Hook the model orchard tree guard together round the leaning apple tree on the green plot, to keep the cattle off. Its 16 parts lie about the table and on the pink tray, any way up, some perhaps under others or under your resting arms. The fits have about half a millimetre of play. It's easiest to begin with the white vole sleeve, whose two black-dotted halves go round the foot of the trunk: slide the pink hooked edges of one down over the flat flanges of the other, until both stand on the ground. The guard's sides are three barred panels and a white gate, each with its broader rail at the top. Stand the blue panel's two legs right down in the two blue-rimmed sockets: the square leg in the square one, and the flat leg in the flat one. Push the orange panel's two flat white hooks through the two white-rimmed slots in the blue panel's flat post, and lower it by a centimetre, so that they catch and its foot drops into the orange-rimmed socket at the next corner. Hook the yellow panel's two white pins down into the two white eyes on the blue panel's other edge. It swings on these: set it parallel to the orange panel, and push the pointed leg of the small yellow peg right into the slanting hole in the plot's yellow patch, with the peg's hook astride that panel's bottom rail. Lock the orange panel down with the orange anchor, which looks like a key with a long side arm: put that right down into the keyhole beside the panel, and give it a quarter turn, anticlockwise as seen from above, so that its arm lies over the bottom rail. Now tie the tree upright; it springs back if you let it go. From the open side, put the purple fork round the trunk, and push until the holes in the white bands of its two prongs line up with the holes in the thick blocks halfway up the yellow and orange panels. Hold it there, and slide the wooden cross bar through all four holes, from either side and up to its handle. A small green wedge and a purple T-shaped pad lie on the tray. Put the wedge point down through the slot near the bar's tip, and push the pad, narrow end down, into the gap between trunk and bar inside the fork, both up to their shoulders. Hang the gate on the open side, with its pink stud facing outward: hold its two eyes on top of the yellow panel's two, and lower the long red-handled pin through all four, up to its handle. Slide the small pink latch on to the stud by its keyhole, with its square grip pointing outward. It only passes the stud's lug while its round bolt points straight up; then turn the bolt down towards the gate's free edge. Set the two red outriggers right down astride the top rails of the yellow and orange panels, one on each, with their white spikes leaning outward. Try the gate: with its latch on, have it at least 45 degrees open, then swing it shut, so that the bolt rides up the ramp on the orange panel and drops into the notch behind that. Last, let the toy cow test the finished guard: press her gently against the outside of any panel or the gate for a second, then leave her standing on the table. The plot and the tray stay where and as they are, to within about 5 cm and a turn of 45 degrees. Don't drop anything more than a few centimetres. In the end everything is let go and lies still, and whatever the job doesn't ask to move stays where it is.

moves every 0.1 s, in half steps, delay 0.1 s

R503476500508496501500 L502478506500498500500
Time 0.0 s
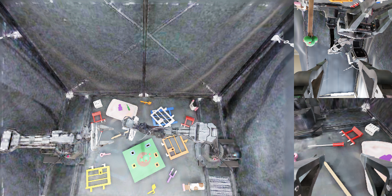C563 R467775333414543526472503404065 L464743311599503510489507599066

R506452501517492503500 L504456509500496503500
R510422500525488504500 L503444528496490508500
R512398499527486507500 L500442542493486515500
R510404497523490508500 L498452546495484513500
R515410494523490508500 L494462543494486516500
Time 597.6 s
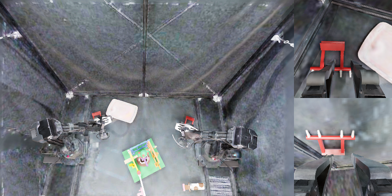C563 R583799346518582555595501468031 L426803359482581555595499532032

hold
hold
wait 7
L498504504
L497510507
L497510507
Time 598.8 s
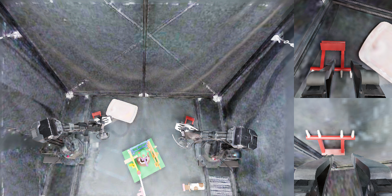C563 R583799346518582555595501467031 L426804360482581555595499532032

L497512507
L497512510
L499510508
L497512507
L499512508
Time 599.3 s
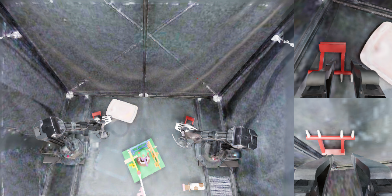C563 R583799346518582555595501467031 L425806361482581555595499533032

L497510507
L497510510
L497512510
L497510507
L496508505
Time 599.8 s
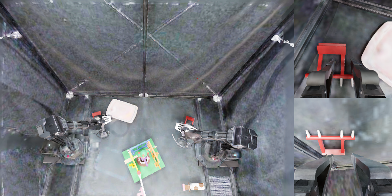C563 R583799346518582555595501467031 L425809363481581555595499533032

L496510505
L498506504
hold
hold
hold
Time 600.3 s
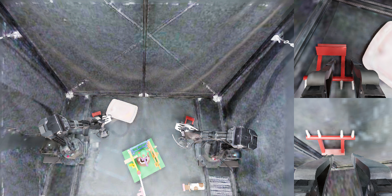C563 R583799346518582555595501467031 L424810364482581555595500532032

L500500500500500500468
L500500500500500500468
L501500502500500500483
L500500500500500500493
L500500500500500500493
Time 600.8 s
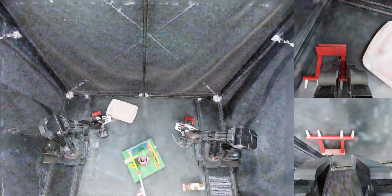C563 R583799346518582555595501467031 L424810364482581555595500532007

L503498500502500499493
hold
hold
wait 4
L499476498
L499452498
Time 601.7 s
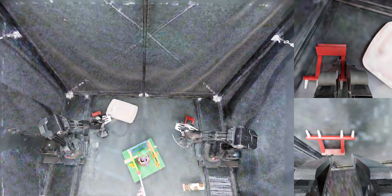C563 R583799346518582555595501467031 L424809364481581555594500533007

L511420492501500492493
L525404487504496482493
L546414475507494468493
L555432460508494460493
L559452453505494455493
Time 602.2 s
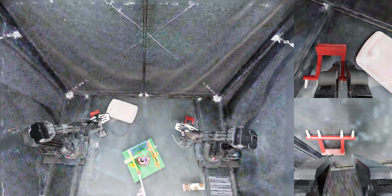C563 R583799346518582555595501467031 L428794359491582557592485536007

L554464449502496454493
L546476445499496457493
L545480443496496456493
L544482441494494457493
L542482443494494457493
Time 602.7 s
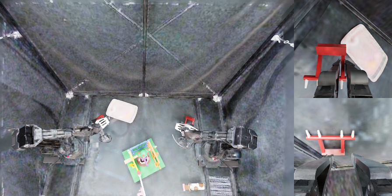C563 R583799346518582555595501467031 L437788349513581557581459541007

L544480441493496459493
L542478443491496457493
L544474441491496457493
L546470440490496458494
L546468440488498459494
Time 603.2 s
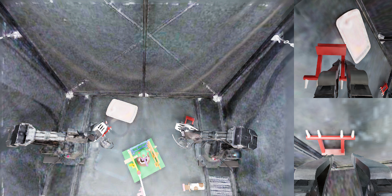C563 R583799346518582555595501467031 L446784335537576553558436551007

L544464441488498459494
L545460443488496459494
L546458440488498459494
L547452439488500459494
L547448439488500459494
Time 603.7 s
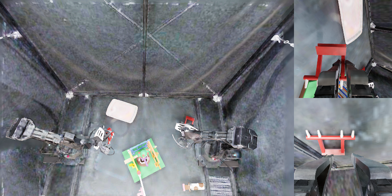C563 R583799346518582555595501467031 L454777322557567547533428561007

L547442439485500459494
L549436435484502457494
L548432436484502457494
L545430436483500458494
L542434438481500460494
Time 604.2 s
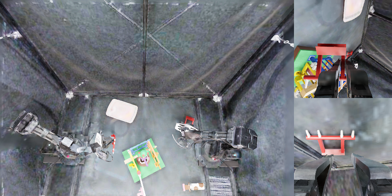C563 R583799346518582555595501467031 L462766309575553541510430571007

L540434439481500460494
L538436443481498460494
L536438444481496460494
L534440448481496460494
L536438450481496460494
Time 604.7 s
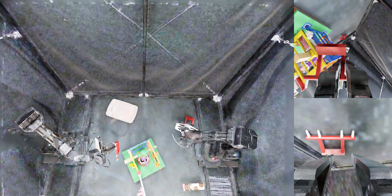C563 R583799346518582555595501467031 L468757299586536537488444582007

L535442456481496460494
L534444458481494460494
L535446463483492458494
L534448466484492457494
L535454470487492458494
